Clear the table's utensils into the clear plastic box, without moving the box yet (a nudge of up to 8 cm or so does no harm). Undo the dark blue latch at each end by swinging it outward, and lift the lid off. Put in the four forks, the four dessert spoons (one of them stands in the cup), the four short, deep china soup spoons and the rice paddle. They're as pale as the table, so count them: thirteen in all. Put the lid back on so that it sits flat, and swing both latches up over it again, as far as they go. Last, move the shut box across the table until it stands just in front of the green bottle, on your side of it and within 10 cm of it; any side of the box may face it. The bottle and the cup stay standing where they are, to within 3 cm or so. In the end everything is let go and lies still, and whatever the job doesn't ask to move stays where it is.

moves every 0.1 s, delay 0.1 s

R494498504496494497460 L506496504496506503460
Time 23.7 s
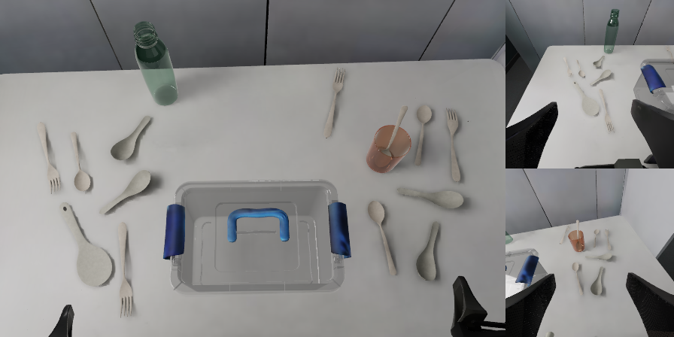C566 R582645271506549587598511486094 L425648264496552585600495508094

R489495508492488493460 L511492508492513507460
R484493512489482490460 L517489512490519510460
R482492513489480489460 L520487514490521510460
R481493514489479489460 L521488515490522509460
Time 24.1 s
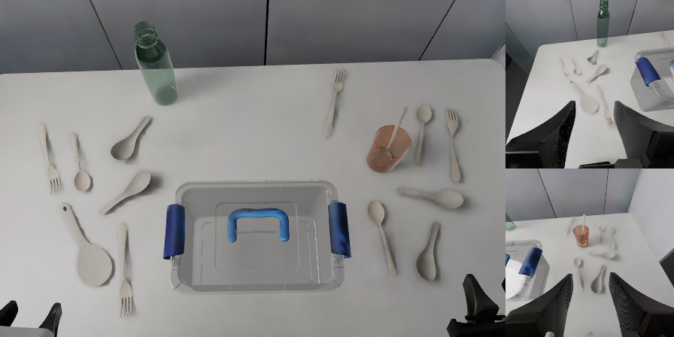C566 R579644274500556583600503498039 L428646266503559580600502495039

R480494514489479489470 L521488516490522509470
R479494515490478490487 L522489518491522508488
R478495515490478490500 L522489519492522508500
R477496515491478491500 L523491520492522508500
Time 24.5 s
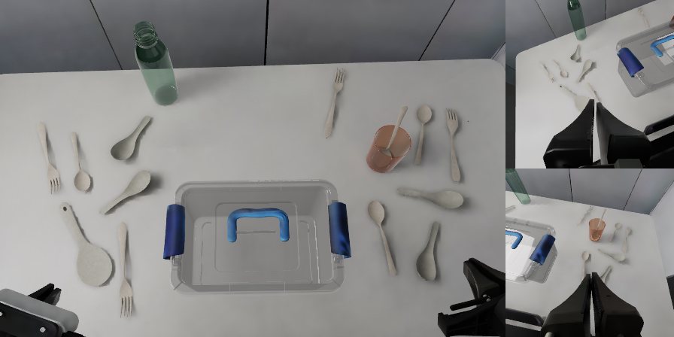C566 R572642279488566574597493522000 L435644271515570570595510470000

R478497516491478490500 L521491521493521508500
R476498516491477491500 L522493523494522508500
R475499516492477492500 L525494522494525506500
R474501515492476492500 L528498521493525505500
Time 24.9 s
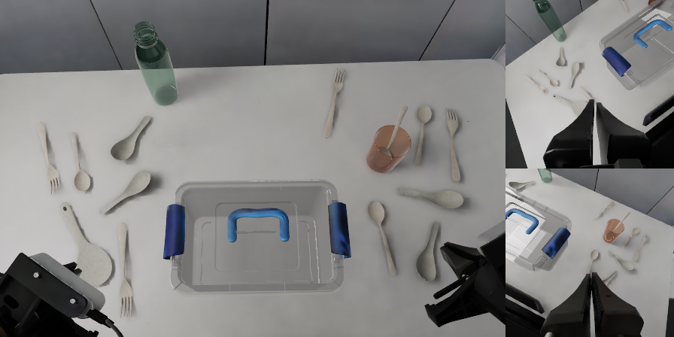C566 R565641284479575563588487546000 L441642277523578559584515447000

R473502515492476493500 L528500521493524505500
R472504515492476493500 L529502521493524505500
R472505515493476493500 L531503521493525505500
R471506514493476494500 L532506521494525504500
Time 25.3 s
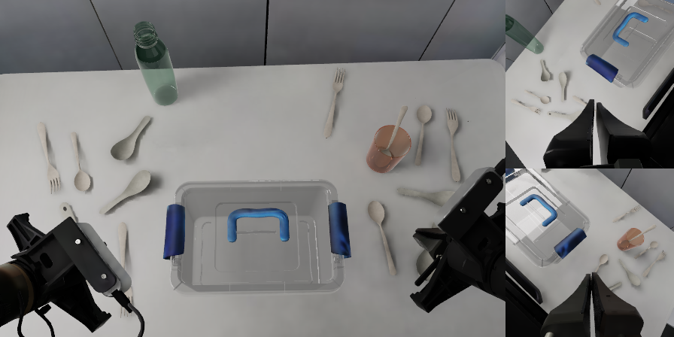C566 R557642289472581551574485565000 L448643283530584546568515428000

R470507514493476494500 L533509519493525504500
R468511512493475495500 L534512517494525503500
R467513510493475496500 L534515515494524502500
R468515508494475496500 L533517513494525502500
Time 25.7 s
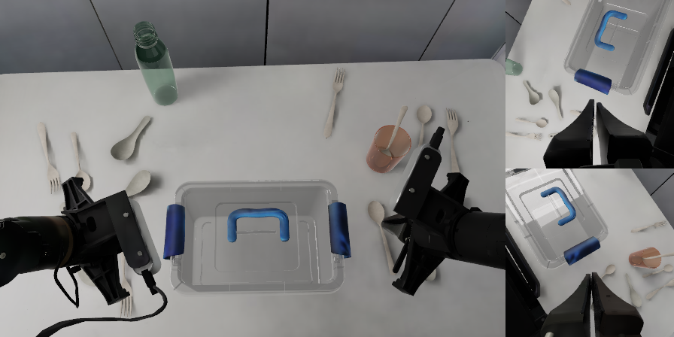C566 R546646294465588534550487585000 L459647290536589527542511410000

R469515507494475496500 L532515513495525501500
R471515506495475497500 L530514513497526500500
R472514506495474498500 L528514511498526499500
R472515505495476499500 L527518509496520500500
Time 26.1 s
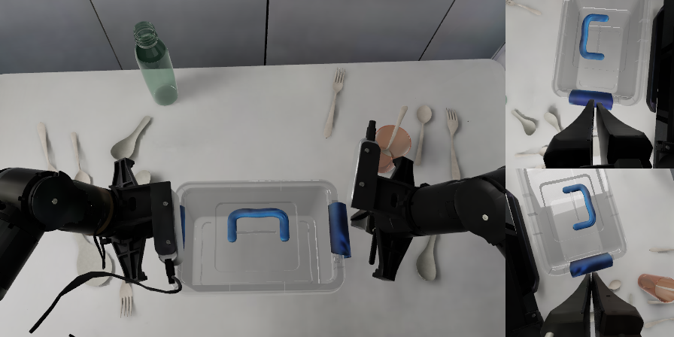C566 R537652297463591517525492597000 L468653295539591513516507402000

R473514505496480499500 L526519508494512500500
R477512503497484500500 L522518507493506500500
R483513503497490500500 L515515505495503500500
R489514503498495500500 L509511503
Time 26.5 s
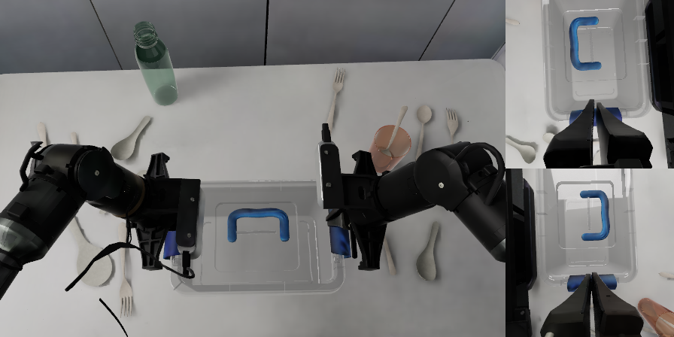C566 R529657298462592505504497600000 L475660297539592501502500400000

R492513503 L506508502
R493512503 L505507502
R495513501498499500500 L504508500
R495513501 L503508499
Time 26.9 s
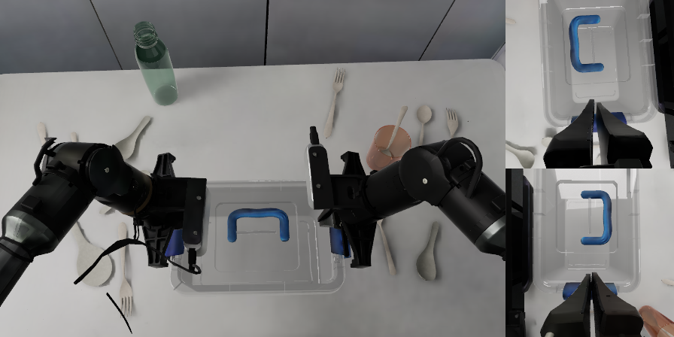C566 R527660299462592503501497600000 L476662298539592500501500400000

R496512501 L503508499
R496509500 L503506499
R497508499 L503505499
R498509499 L504503499
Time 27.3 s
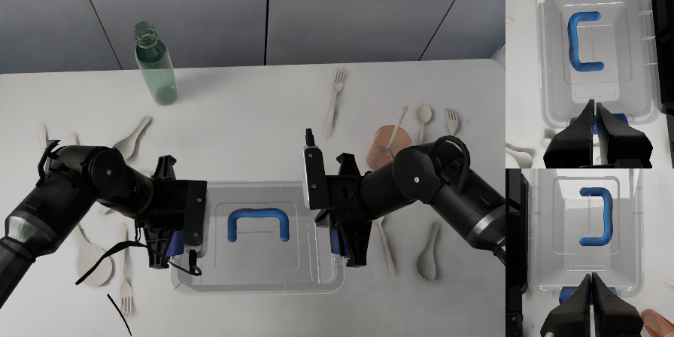C566 R526663300462592502501498600000 L476664298539592500501500400000

R498508499 L503503499
R498506499 L503502500
R498504499 L503502499
R498503499 L503502500
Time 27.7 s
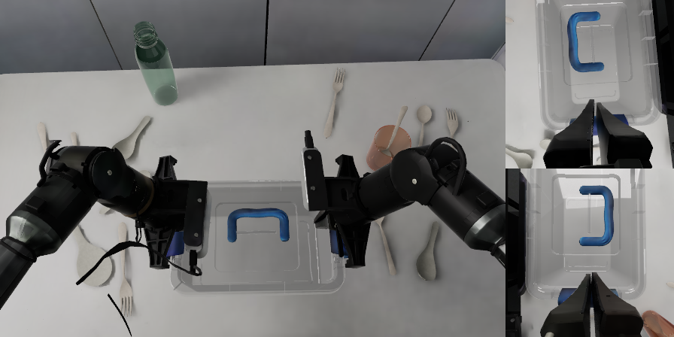C566 R526664300462592502501498600000 L476664298539592500501500400000

R498503499 L502501500
R499503499
R499502499
hold
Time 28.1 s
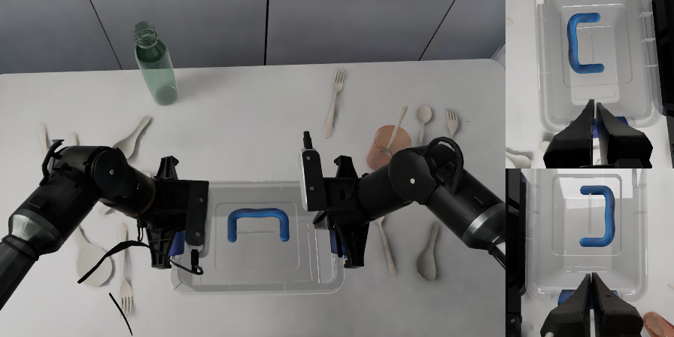C566 R525665299462592501501499600000 L477664298539592500501499400000

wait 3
R500507499 L500507498
R499514498 L500513497
R499513498 L500514497
R499507499 L500511498
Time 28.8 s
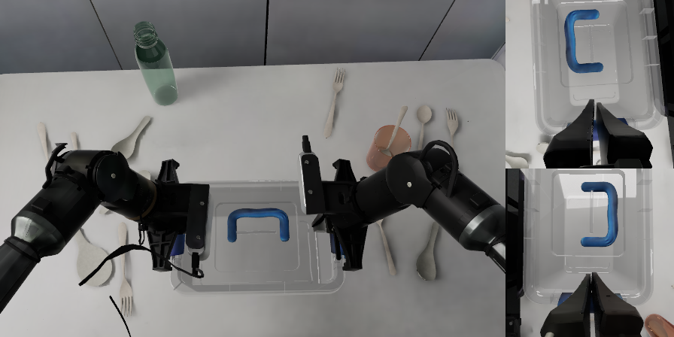C566 R525668299462592501501499600000 L477667297539592499501499400000

L500506499
L500503499
hold
hold
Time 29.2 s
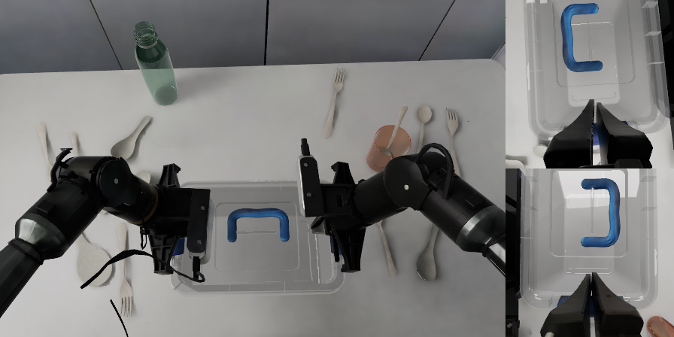C566 R525669299462592501501499600000 L477669297539592500501499400000

R508500500 L493500500
R515500500 L486500500
R520500500 L480500500
R523498500 L477498500
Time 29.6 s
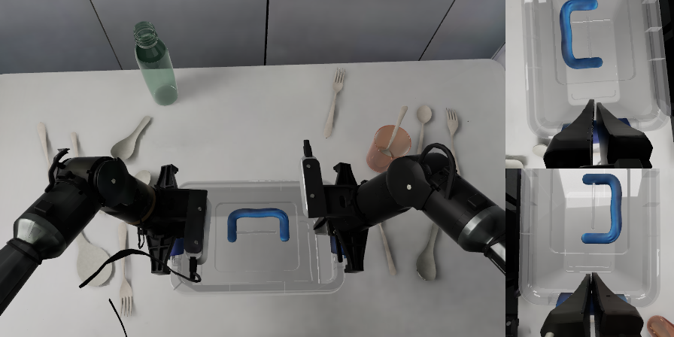C566 R527669299462592501500499600000 L475669297540592500501499400000

R525498499 L475499499
R528500498 L473501498
R528502497 L473502497
R525501496 L475501496
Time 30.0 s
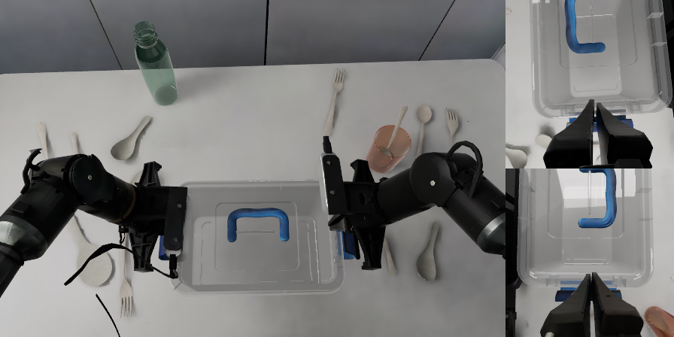C566 R533669300461592502501498600000 L469669298541591501502501400000

R517499497 L482499496
R510498497 L489499496
R507475497504501500500 L492475496504499501500
R508452497509504501500 L491453497509497500500
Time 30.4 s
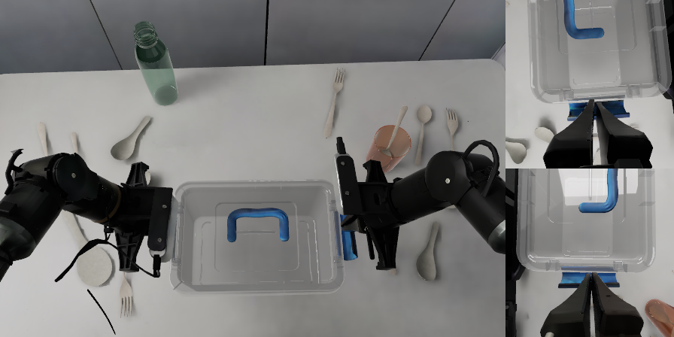C566 R538669299461592502500498600000 L464669298540591501501501400000

R507457499508504501500 L492458498508496500500
R506474500505503500500 L494474499505497500500
R505491500 L495491499
R505495500 L495495499
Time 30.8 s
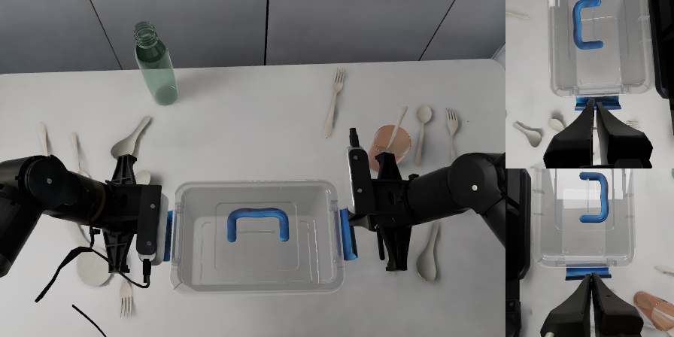C566 R538659299460591509502491600000 L464659298541591509503508400000

R505495501 L496495499
R504495501 L496496499
R503496501 L497496500
R502497500 L498497500
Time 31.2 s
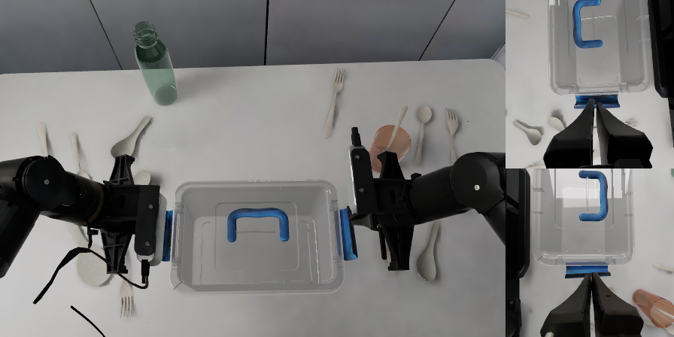C566 R539658299460591510503491600000 L463658297541591509504508400000

R501498500 L499498500
hold
hold
hold
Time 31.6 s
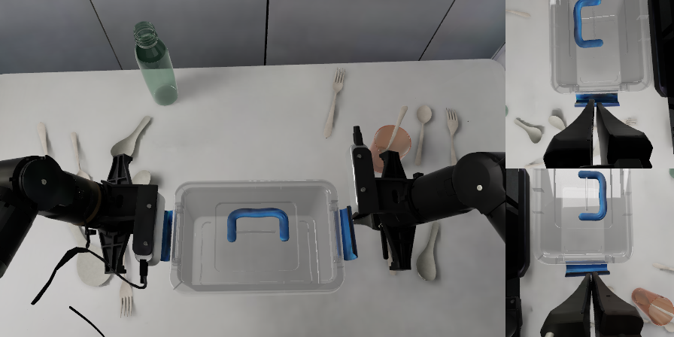C566 R539657299460591510503490599000 L462658297540591509504509400000

hold
R505502508499508501536 L514501503499500502525
R510503517499516502536 L528501506498501504525
R513504523499522503525 L539503508498501505517
R513505526500525503506 L542505508497500505500
R513507527499526503500 L542506509497500505500
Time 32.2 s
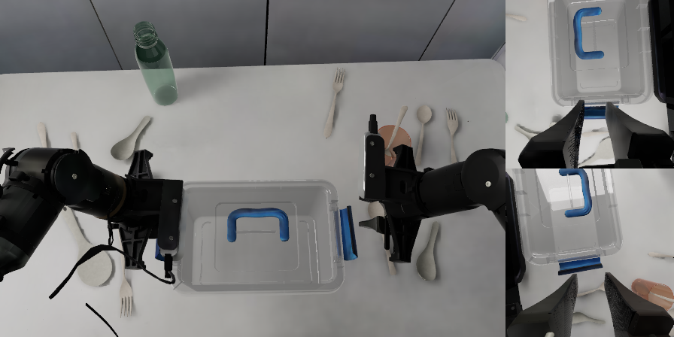C566 R543657303461591516519491598035 L471657298537593507502506400025

R513510527499526503500 L543505510498500505500
R515511526498525503500 L544505510499500505500
R515511526499525503500 L544505509499499505500
R515511526499525503500 L544506508500499504500
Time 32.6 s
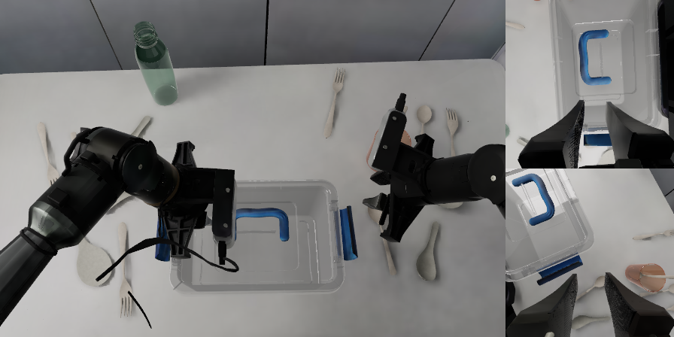C566 R548658312464589527546492588035 L485658302532595505502505400025

R515511526500526503500 L544506508500499503500
R516511526500526503500 L540506507
R516511527500526503500 L537505506501499501500
R516511527500525503500 L523505503
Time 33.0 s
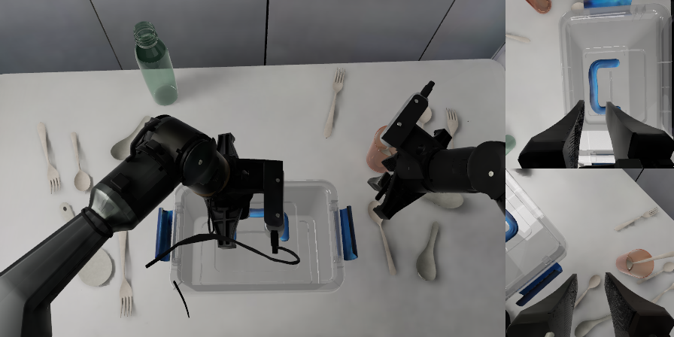C566 R553659320470588536569494572035 L498658305529595507503506400025

R516510527501525503500 L512504500
R516509527501525502500 L505504499
R516508528502526502500 L503504499
R516507528502525502500 L502504500
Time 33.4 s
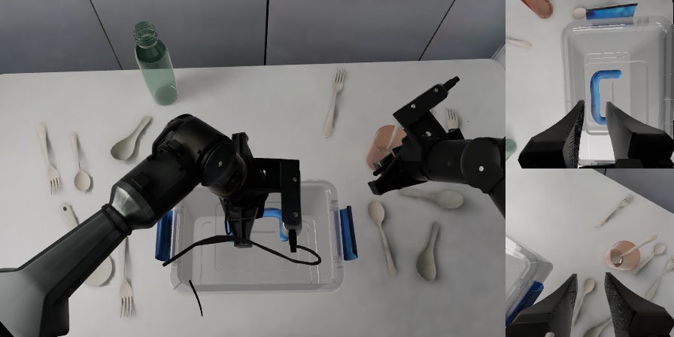C566 R558662327479587544587496549035 L502659305529595507504506400025

R515505529503525502500 L502504499
R513505529504524502500 L502504499
R512504529504524502500 L502502499
R512505529504524502500
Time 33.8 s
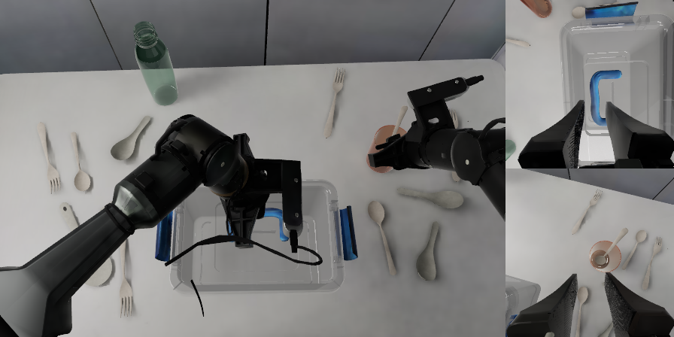C566 R564664335491587549598497522035 L502659305528596507503506400025

R511504528504523502500
R507503521504516501500
R505503518503513501500
R504503516503511500500
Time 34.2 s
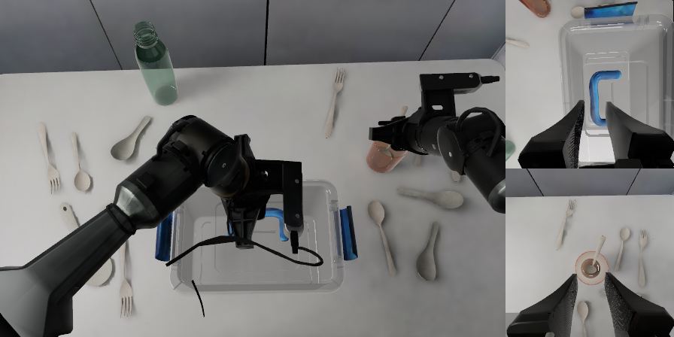C566 R569665342503585552600498496035 L503660305528596506503506400025

R503503516503510500500
R502503513502509500500
R501503511501506500500
R501503510501505500500
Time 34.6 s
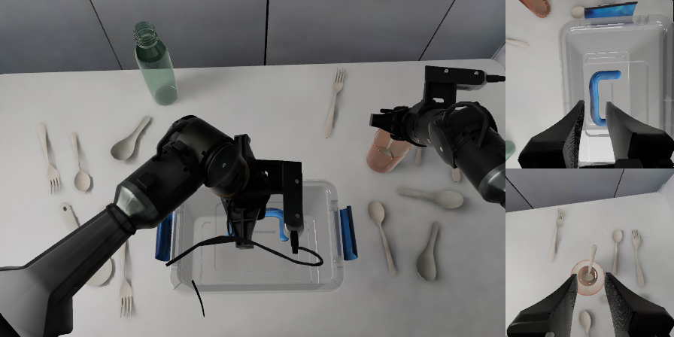C566 R572665346510584554599499483035 L503660305528596507503506400025

R501504509501506500500
R501505508501506500500
R500505507500505500500
R499504505
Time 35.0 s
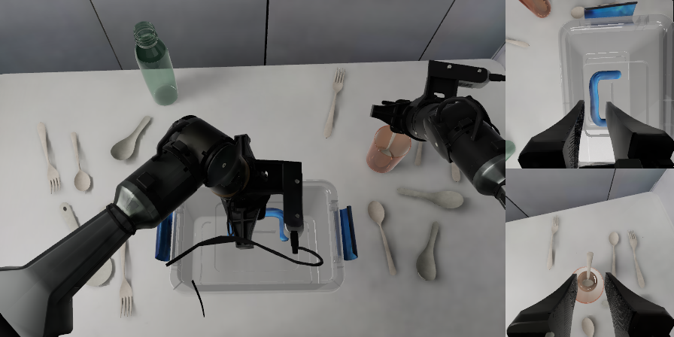C566 R573665348514583554597500476035 L503660305528596507503506400025

R498504503
R497504501
R497504501
R497503501
R497503501
R497503501
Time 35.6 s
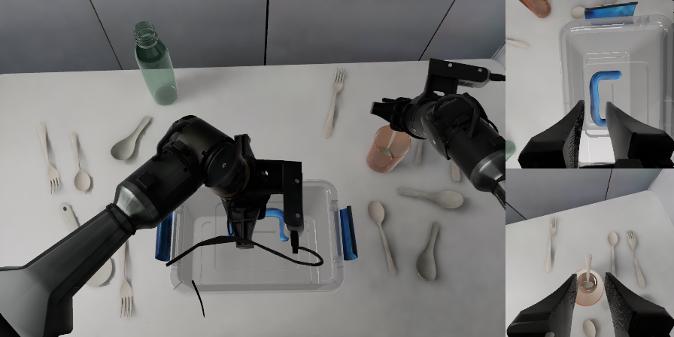C566 R573666349515583554596500474035 L503660305528596507503506400025

R498502501
hold
hold
hold
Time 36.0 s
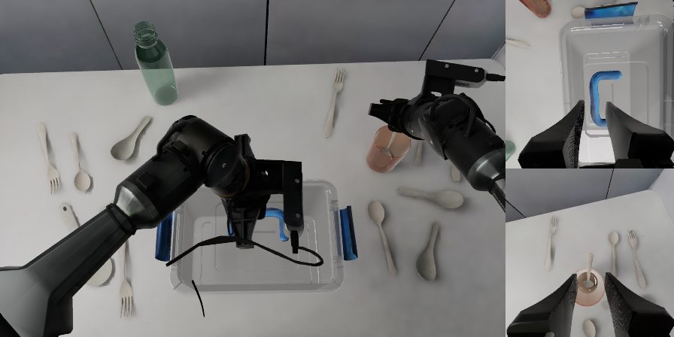C566 R573666349515583553597499475035 L503660305528596507503506400025

hold
R501512508500505500500 L499515500497502503500
R502524516500510500500 L498529500494503505500
R504533521501510500500 L499540500494503506500
R506535523501507500500 L499544499495503504500
R505525519502503501500 L499532498497502502500
